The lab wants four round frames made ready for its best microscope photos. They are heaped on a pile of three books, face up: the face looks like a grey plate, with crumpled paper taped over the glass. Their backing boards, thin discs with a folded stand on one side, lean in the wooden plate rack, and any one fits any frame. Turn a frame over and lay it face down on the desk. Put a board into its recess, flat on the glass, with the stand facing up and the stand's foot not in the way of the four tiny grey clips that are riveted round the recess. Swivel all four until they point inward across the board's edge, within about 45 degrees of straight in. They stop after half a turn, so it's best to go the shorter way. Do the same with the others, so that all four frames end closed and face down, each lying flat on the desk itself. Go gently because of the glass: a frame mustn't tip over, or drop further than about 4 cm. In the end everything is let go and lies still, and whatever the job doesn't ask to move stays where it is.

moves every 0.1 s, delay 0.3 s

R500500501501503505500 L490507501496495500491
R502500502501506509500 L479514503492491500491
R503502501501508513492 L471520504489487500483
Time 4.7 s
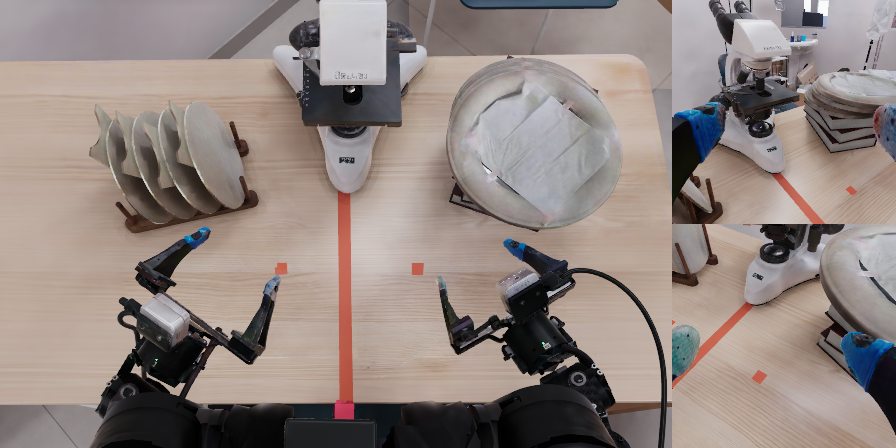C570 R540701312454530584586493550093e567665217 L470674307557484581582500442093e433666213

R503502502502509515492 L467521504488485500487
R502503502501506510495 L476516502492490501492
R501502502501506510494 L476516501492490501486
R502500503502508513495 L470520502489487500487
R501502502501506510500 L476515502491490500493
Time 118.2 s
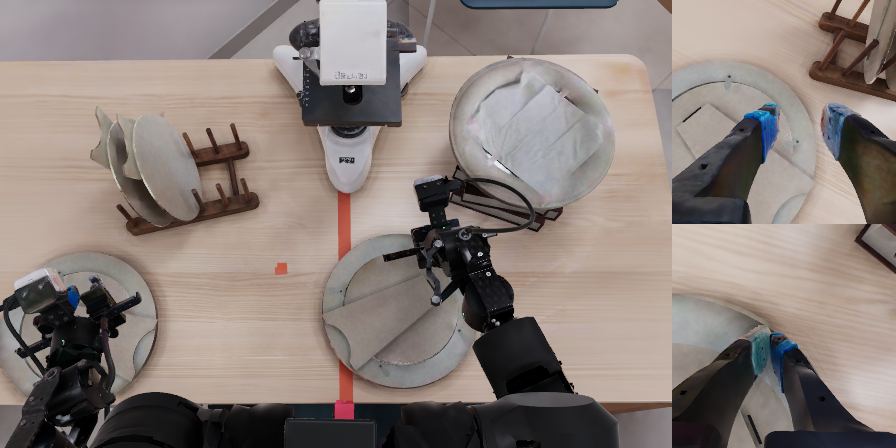C570 R532746332491592538597500523000e552683263 L410713308474557578590486540026e418655221

R486503488
R491503485
R493503484
R497503484
R500503484
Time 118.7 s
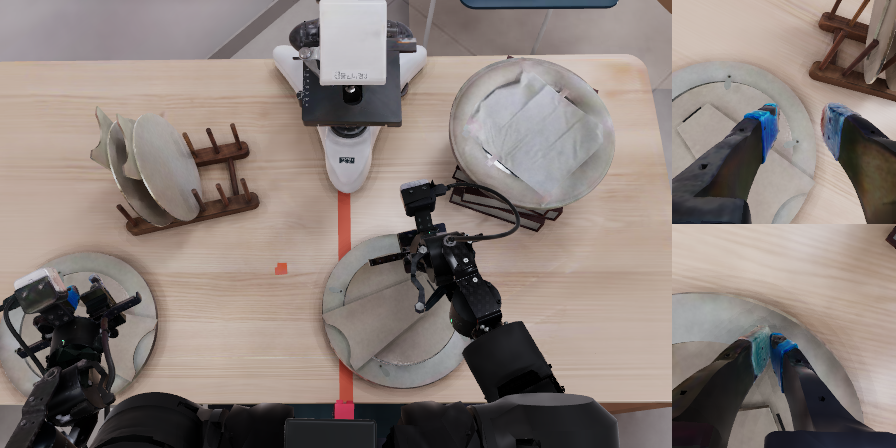C570 R528746330490592538597501524000e550684261 L410713308474557578590486540026e418655221

R502501489
R502499493
R501490496
R499482498
R498487500
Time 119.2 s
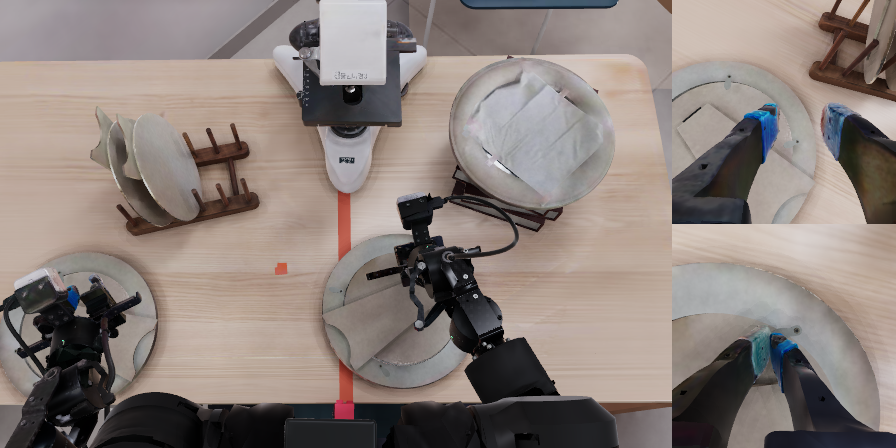C570 R527745325489592537597501525000e551685257 L410713308474557578590486540026e418655221

R499496499
R500501498
R500501498
hold
hold
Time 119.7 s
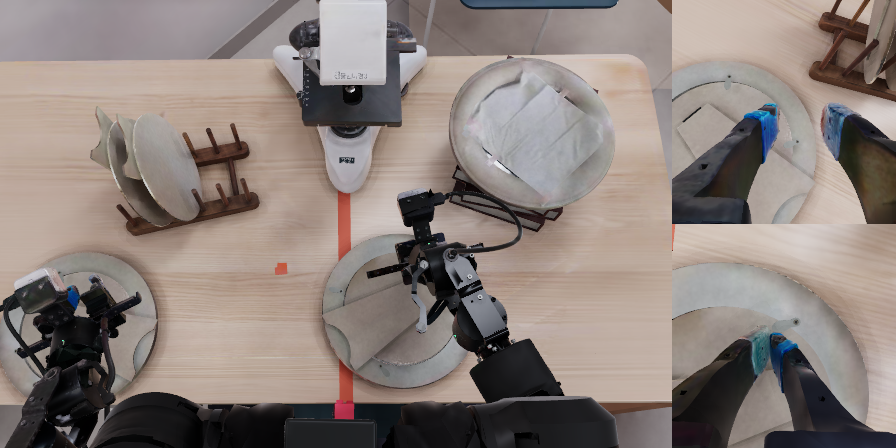C570 R526740324489592537597501526000e553684257 L410713308474557578590486540026e418655221

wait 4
R499500501500495500500
R499500503500490500500
R501501505500485499500
R501501507500482499500
R500501508500480499500
R501501508501480499500
R501501507501481499500
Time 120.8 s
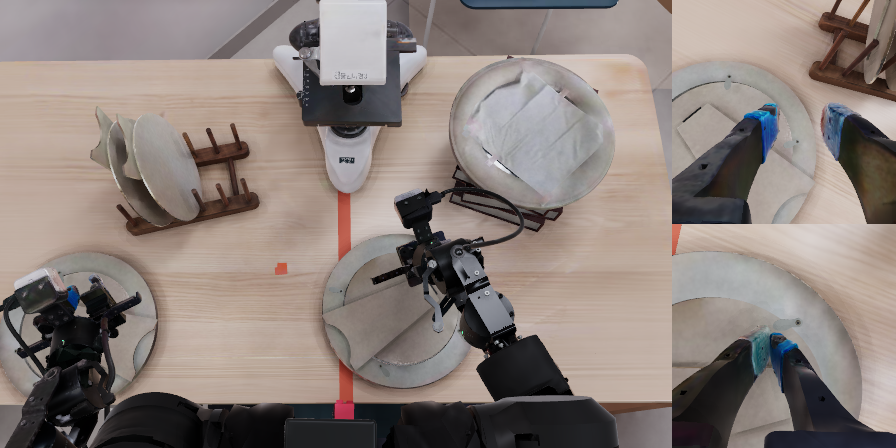C570 R526741325482593533590502543000e555683259 L410713308474557578590486540026e418655221

R501501506500482499500
R501506505500488500500
R501512504500494500500
R501515500
R500512500
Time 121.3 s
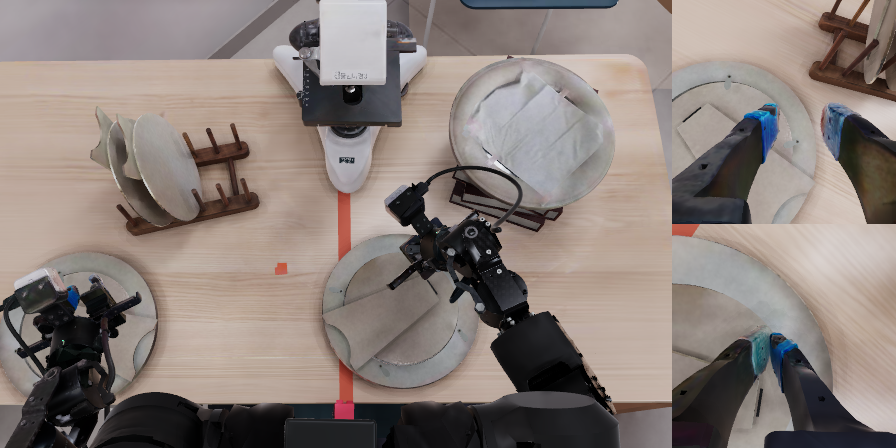C570 R526741328473592527574502567000e558681264 L410713308474557578590486540026e418655221

R496507496
R495505490
R497503487
R500503485
R502500490
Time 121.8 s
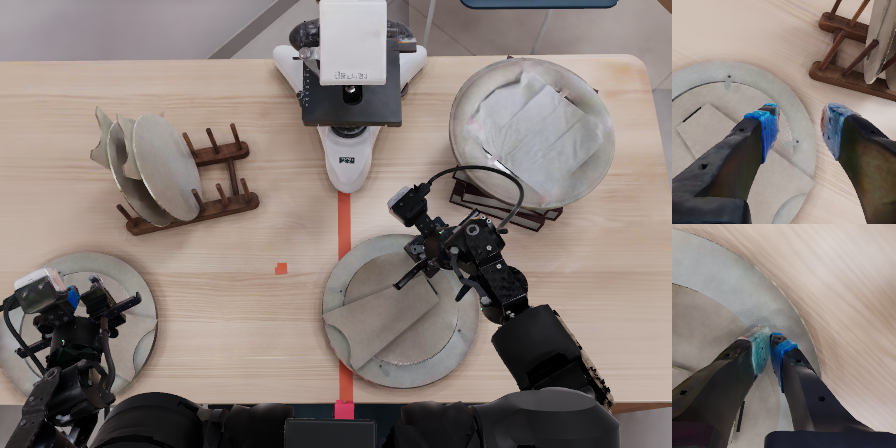C570 R527746329473592528572501569000e558680265 L410713308474557578590486540026e418655221

R503498495
R501489498
R500481500
R500484502
R500494502
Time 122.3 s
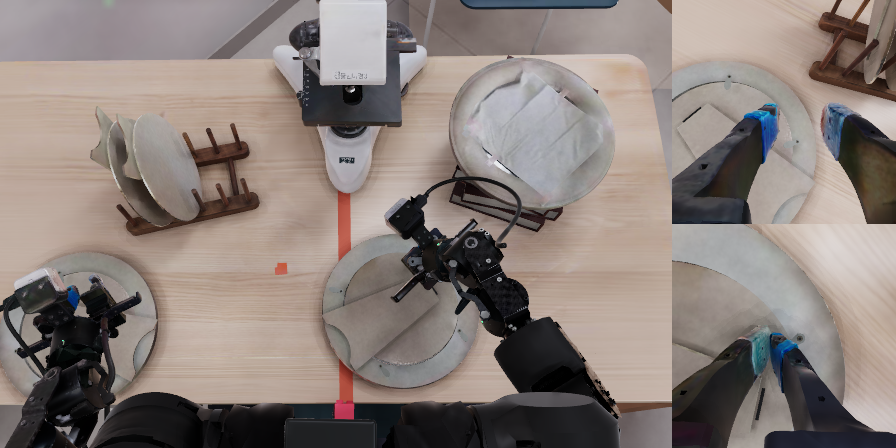C570 R527745324472593526571502570000e559681263 L410713308474557578590486540026e418655221

hold
hold
hold
R498497489500494500500
R496493479500488500500
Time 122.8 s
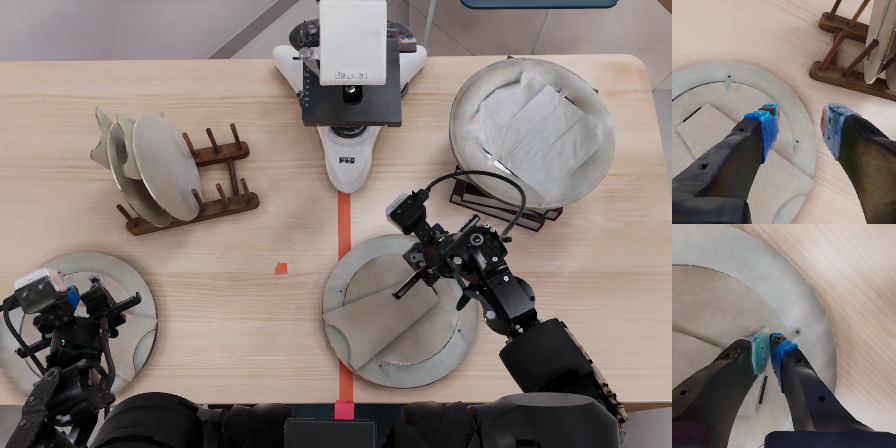C570 R526741325472592526571501570000e562680261 L410713308474557578590486540026e418655221

R495494469500483500500
R494496465500480500500
R493499460500478500500
R492500461500479500500
R493501460500479500500
R493500462500480500500e519484497
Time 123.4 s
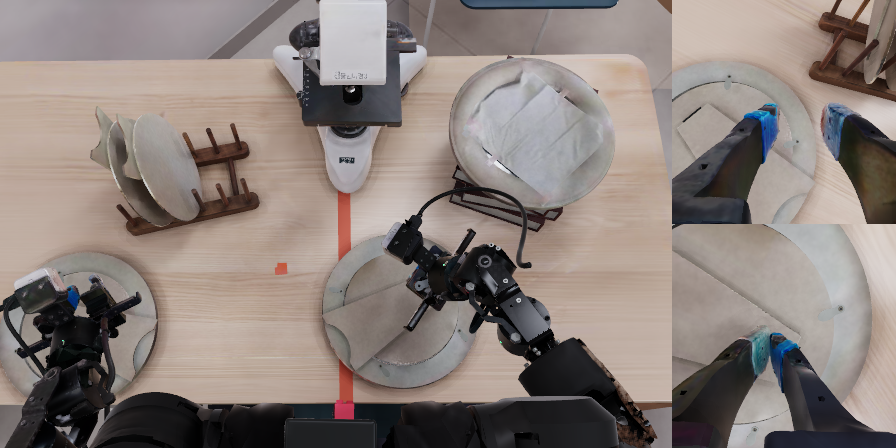C570 R525738311466592519550501587000e568677256 L410713308474557578590486540026e418655221

R496500475499487500500e516486504
R497501478499488499500
R496499482501489500500
R496500479500488500500
R497501482499491500500e508491505
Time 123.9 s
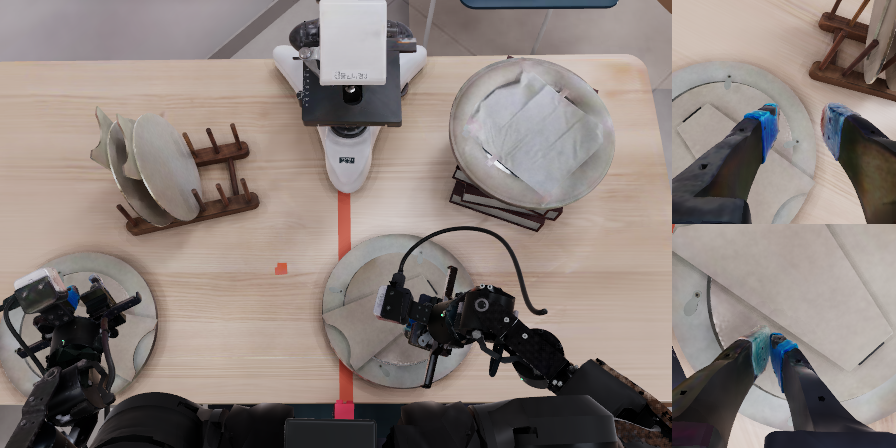C570 R523739296463593508525502597000e575672253 L410713308474557578590486540026e418655221

R497501485499493501500e508491507
R499500490500493500500
R498500492501494500500
R498500493501495500500
R498501491500496500500
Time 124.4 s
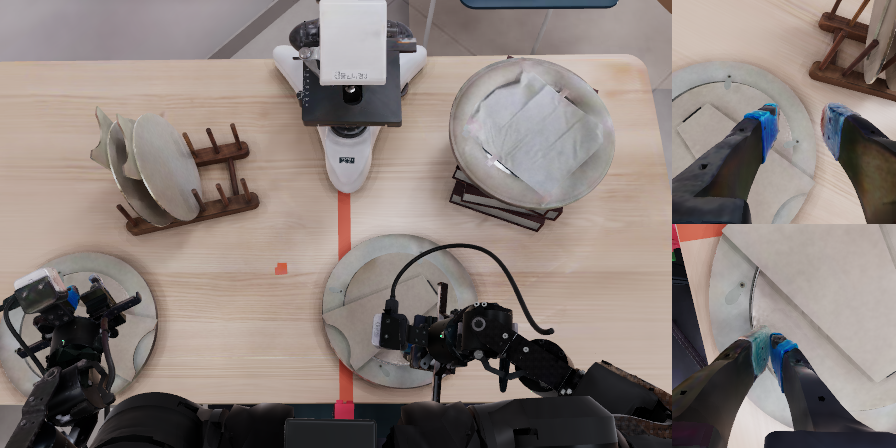C570 R522739289462593502511502599000e578669253 L410713308474557578590486540026e418655221

R499501491499495500500e504494508
R499501490499495500500e505493509
R500500497500497500500
hold
hold
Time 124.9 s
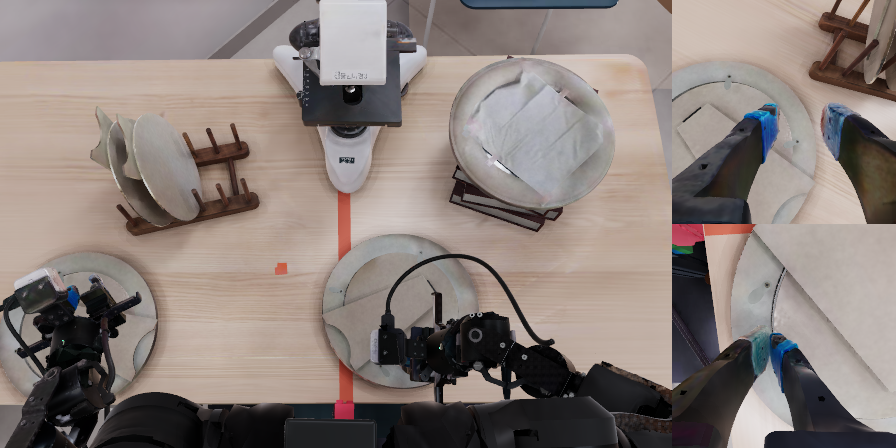C570 R521740284463593499502502600000e579667254 L410713308474557578590486540026e418655221

hold
hold
hold
hold
R494502496500494500500
R488503493500489500500
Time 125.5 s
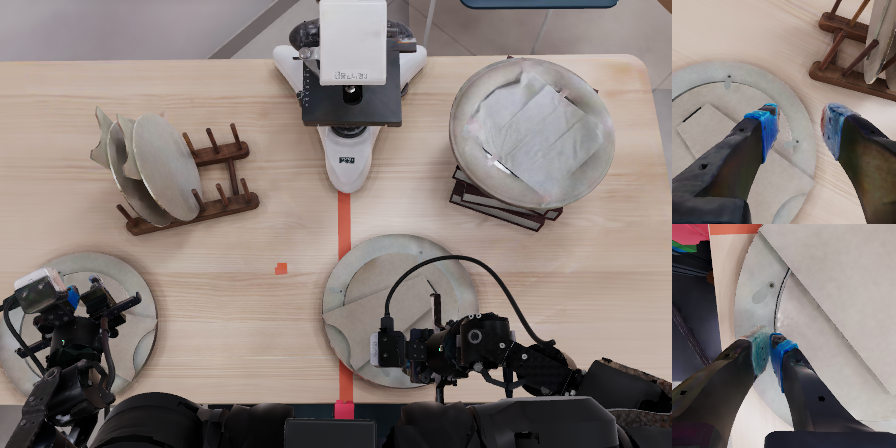C570 R521740284462593499502502600000e579667256 L410713308474557578590486540026e418655221

R480503489500485501500
R476504488500482501500
R483509491500487500500e490507515
R490514496500493500500e492505514
R498514499
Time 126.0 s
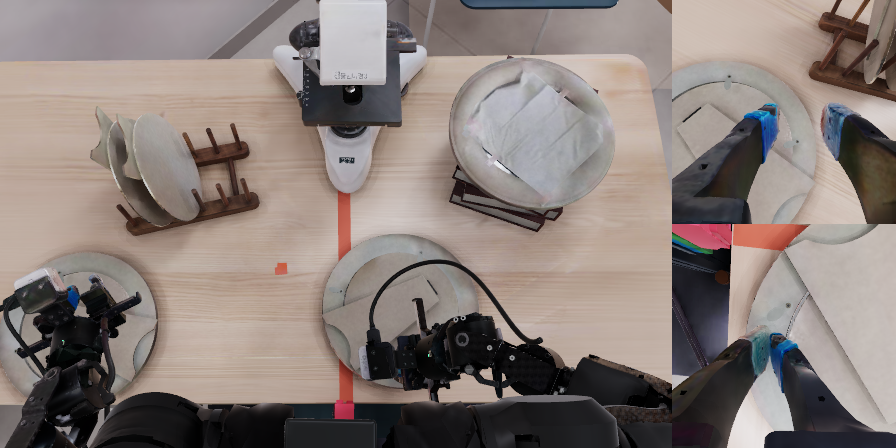C570 R515741281463592492481501598000e577669258 L410713308474557578590486540026e418655221

R498512500
R503507501
R507504502
R510502505
R513502508
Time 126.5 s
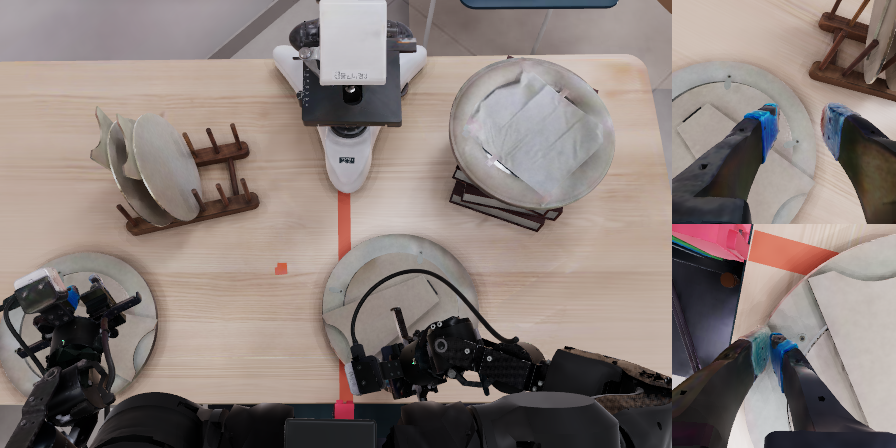C570 R513746279463592489475502597000e574671261 L410713308474557578590486540026e418655221

R510501511
R508501514
R504501515
R501501517
R501500513
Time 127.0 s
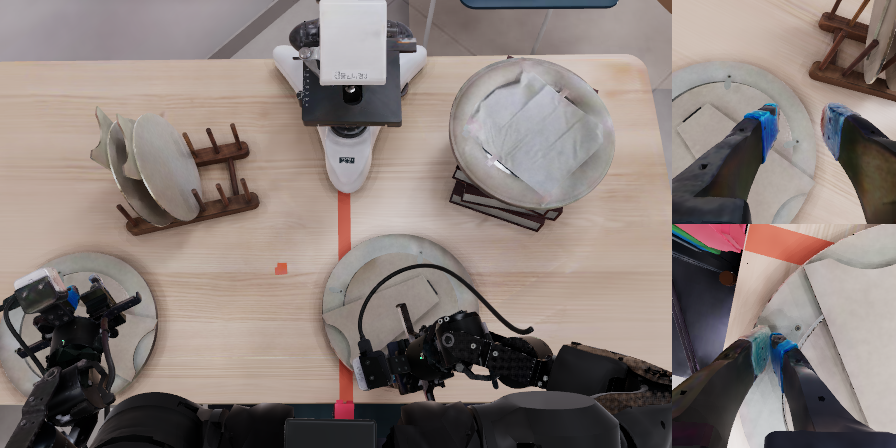C570 R515746281462592487474502596000e575670262 L410713308474557578590486540026e418655221

R501498510502502499500
R501489506
R499480504
R498485504e506492504
R499494503e503495505
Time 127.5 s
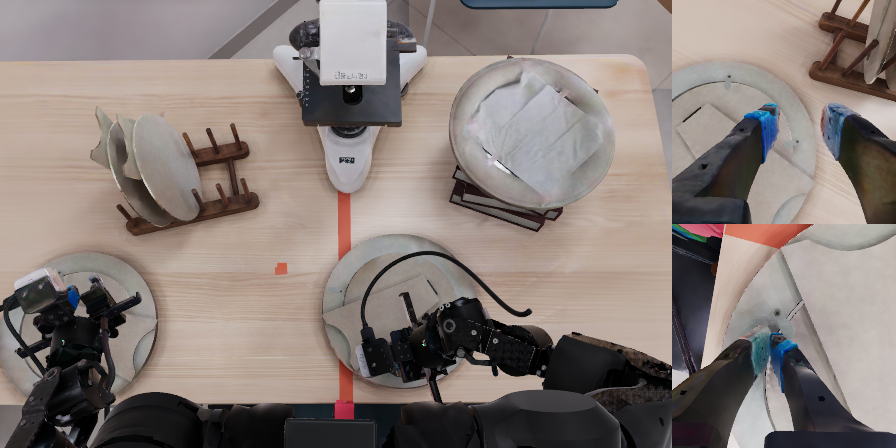C570 R516745285464592488475503597000e575669264 L410713308474557578590486540026e418655221

hold
hold
hold
hold
hold
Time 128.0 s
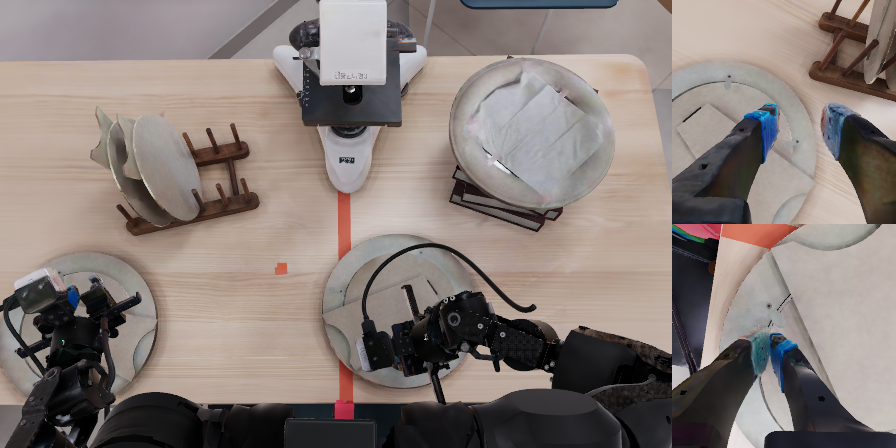C570 R517741286464593489475502597000e577667265 L410713308474557578590486540026e418655221

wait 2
R503500501500505500500
R507500503500510500500
R512500504500516500500
R514501504500519499500
R515501504500520499500
R515500503500520500500
R516500503500520500500
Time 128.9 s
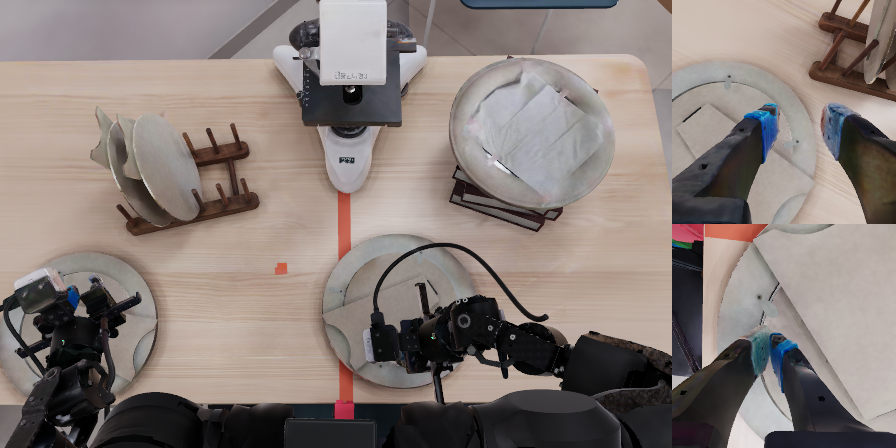C570 R520741288462592497495501600000e579665262 L410713308474557578590486540026e418655221

R515501504500520500500
R514501504500520500500
R515501504499520500500
R515500504499520500500
R515500505500520500500
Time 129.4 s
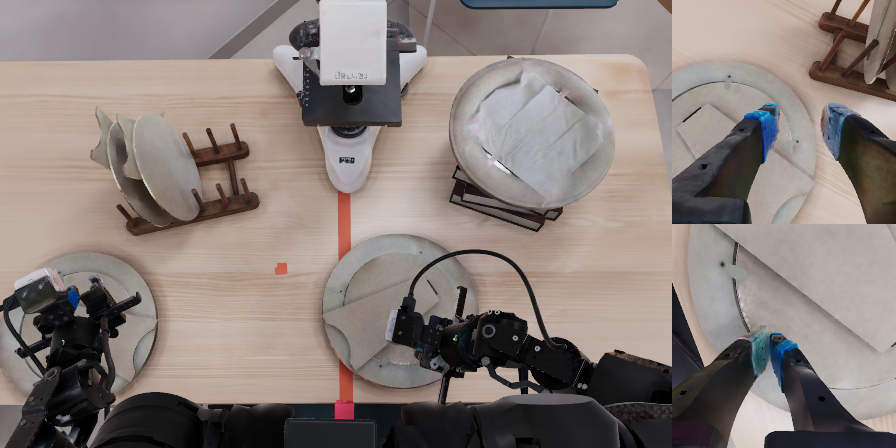C570 R527741290463593510528501596000e582663257 L410713308474557578590486540026e418655221

R515500504500520500500
R515501504500520500500
R515501504500520500500
R515500504500520500500
R516500504500520499500
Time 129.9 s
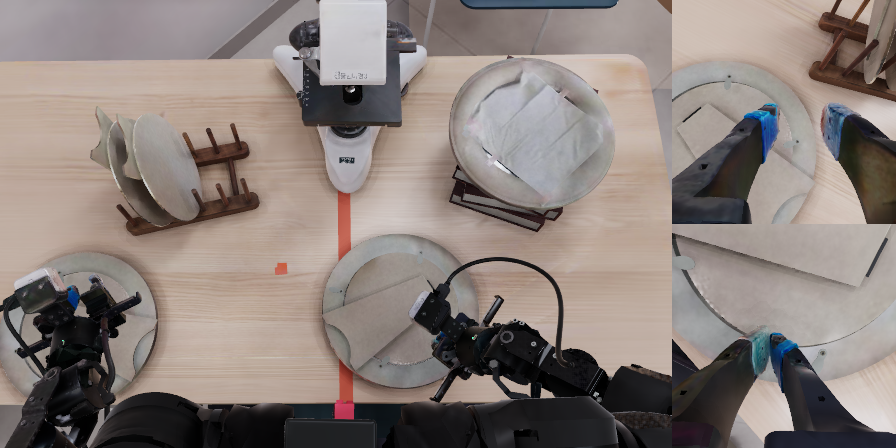C570 R535741292470593523563502578000e584660253 L410713308474557578590486540026e418655221

R515500504500520499500
R514500504500520500500
R515500505500519500500e498503489
R515501505500519500500e497504489
R515501505501521500500
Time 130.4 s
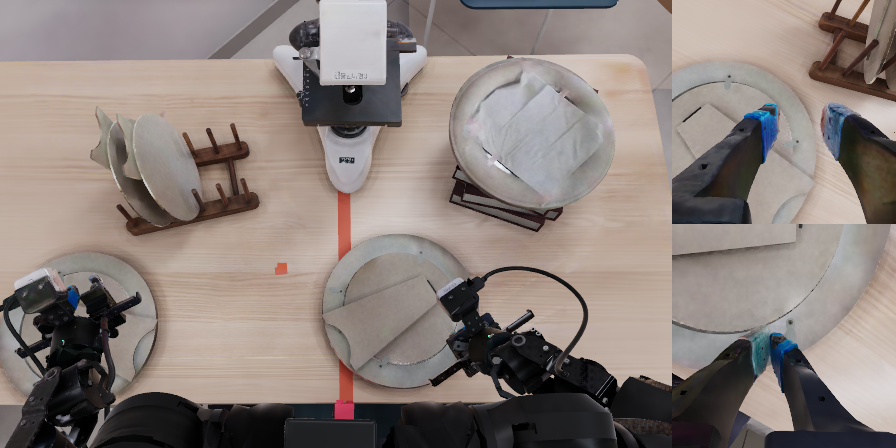C570 R542741294479593531585502553000e585660250 L410713308474557578590486540026e418655221

R508507501500514501500
R504513501500507501500
R502515500499503500500
R501513499
R498508495
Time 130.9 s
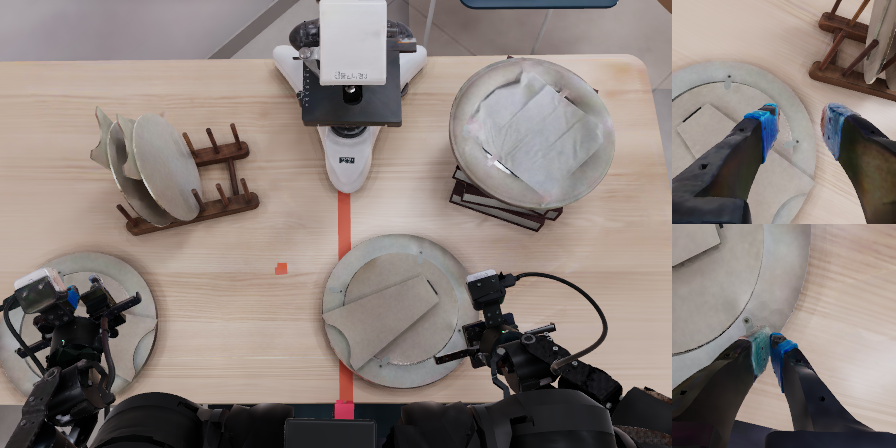C570 R549742296489593536596501527000e584661247 L410713308474557578590486540026e418655221

R496504492
R492502490
R490502489
R486502491
R485502493
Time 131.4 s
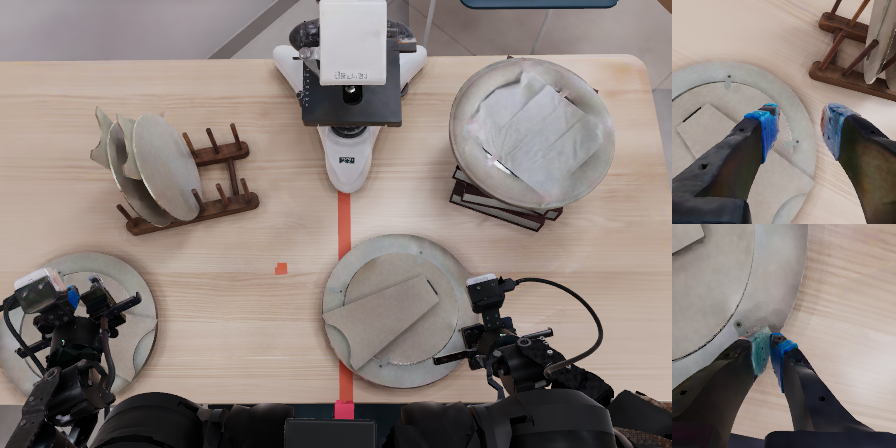C570 R549746295490592537597500524000e582664246 L410713308474557578590486540026e418655221

R484501495
R483501495e492510493
R483502497e490511493
R484501501
R490501505
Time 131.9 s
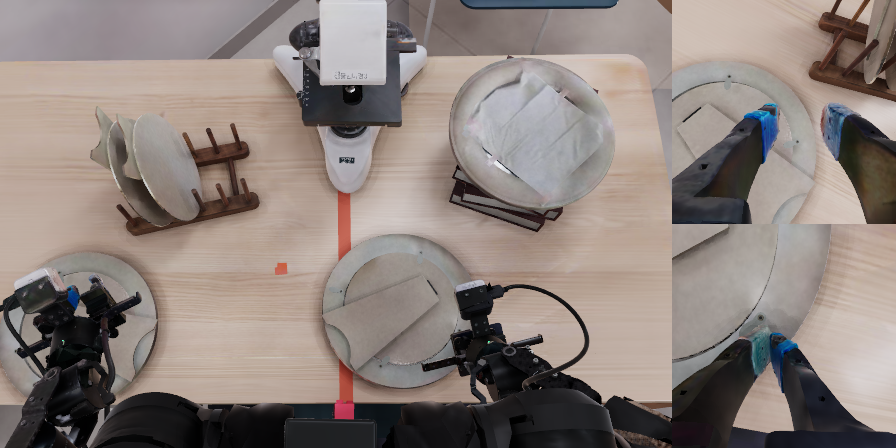C570 R545746293492592538597498525000e581665246 L410713308474557578590486540026e418655221

R492501508
R496500507
R499499502
R499491498
R499482499e503495493
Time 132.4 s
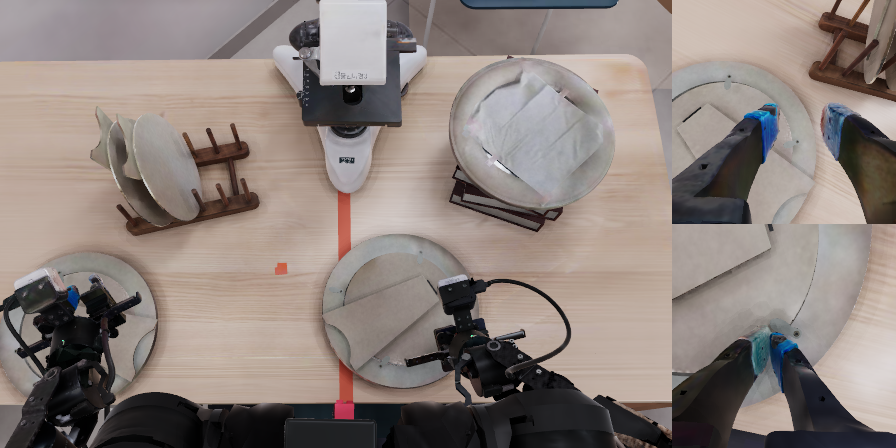C570 R539745295490593536597501525000e578669245 L410713308474557578590486540026e418655221

R499486501e502497493
R501495501
R502500498
R502500498
R501500499
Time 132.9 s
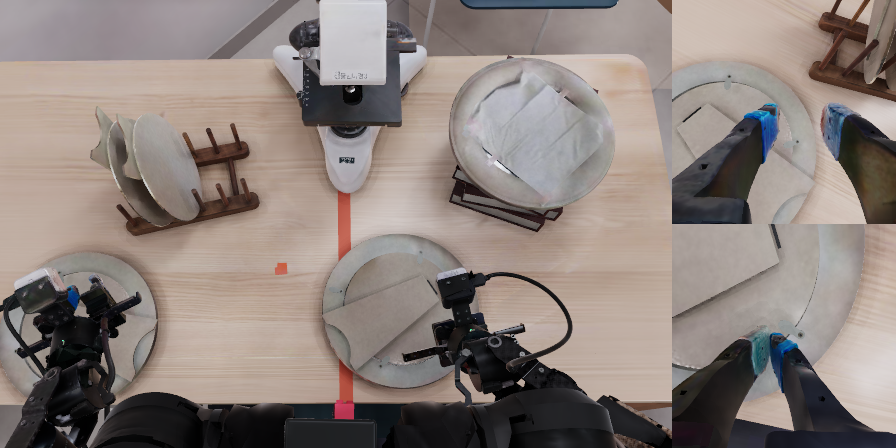C570 R538741296489593536597502525000e578669244 L410713308474557578590486540026e418655221

hold
hold
R486501504500495500500
R471501509500490500500
R460500512501488502500
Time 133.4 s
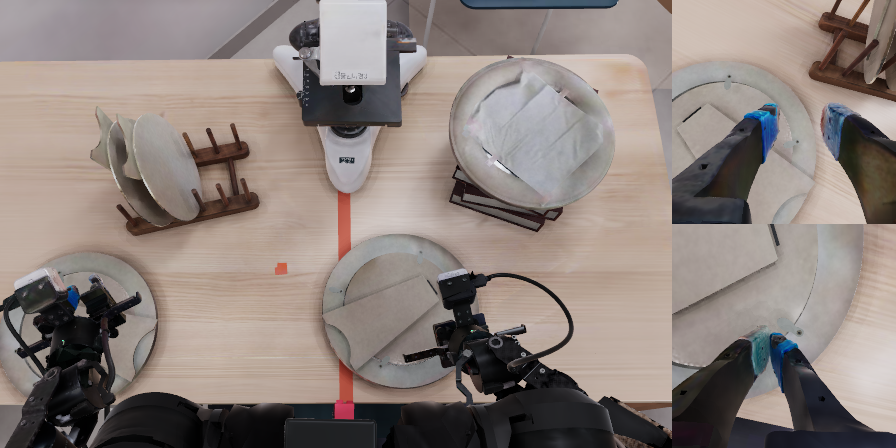C570 R538741295489593536597502525000e577669245 L410713308474557578590486540026e418655221

R461500512500488501500
R463501512500488500500
R475501509501492500500e483513507
R475501508500492500500e483512507
R470502508499490500500
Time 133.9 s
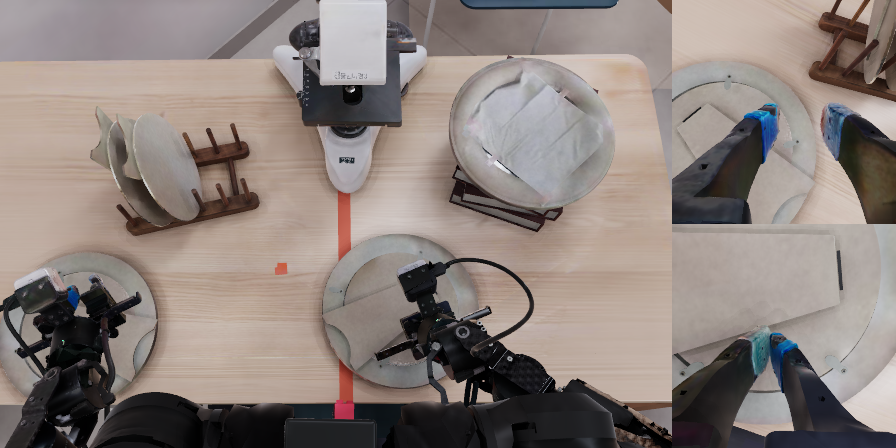C570 R525741300484593534591501541000e572674250 L410713308474557578590486540026e418655221

R463500514501488501500
R475500509501492501500
R477501508500492500500
R470501509499490499500
R461499513500488500500
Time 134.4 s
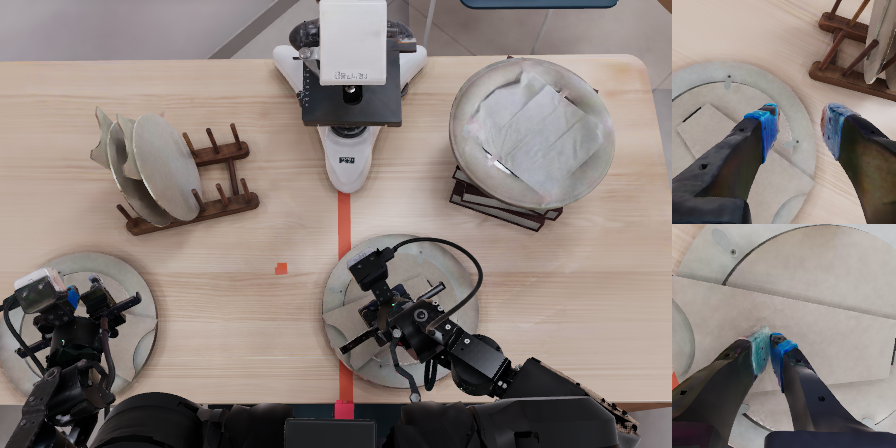C570 R511741304477592531583502556000e563680256 L410713308474557578590486540026e418655221

R475500509501492500500
R486507505501495500500
R488512503500495499500
R491513503500497499500
R494510503
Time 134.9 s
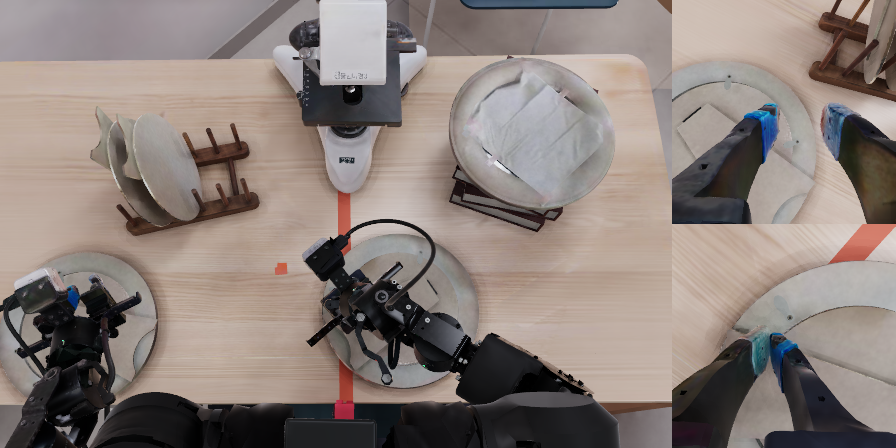C570 R498741308473592527574502567000e554682263 L410713308474557578590486540026e418655221

R498507505
R496502508
R498501511
R501502512
R505502512
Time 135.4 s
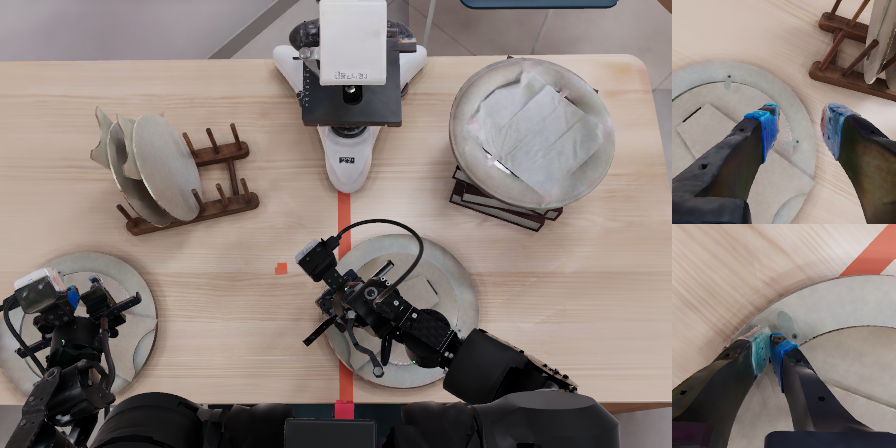C570 R496746310473593526572501569000e551683265 L410713308474557578590486540026e418655221

R508502511
R511502510
R511502510
R514502509
R515502507
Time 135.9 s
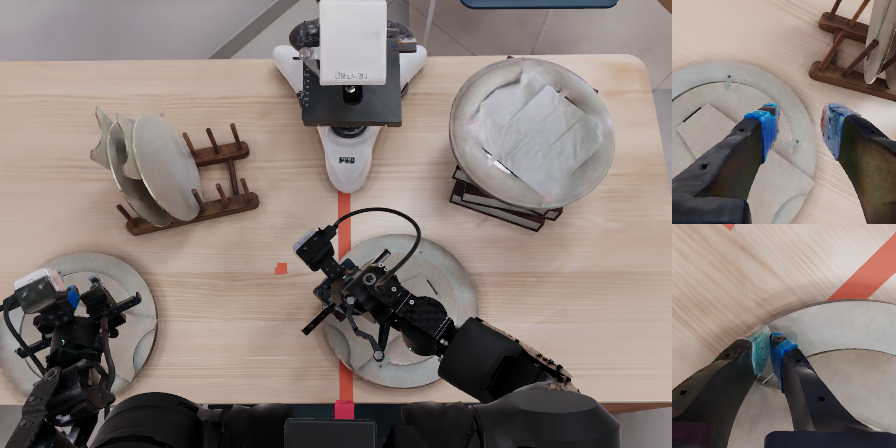C570 R495746314471592526571503571000e550682268 L410713308474557578590486540026e418655221

R516502503
R516502499
R513502495
R510502491
R505500492
